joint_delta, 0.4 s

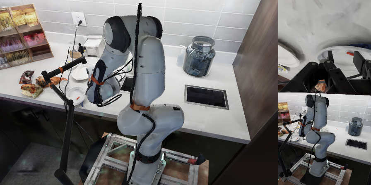R joints 25 24 27 -148 -12 204 -37, 293 489 70, 17 58 -80, -97 -3 -23, 41. Camera -397 -75 877, 68 21 -71, 29 -96 0

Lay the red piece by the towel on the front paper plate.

R503430430510447344373499
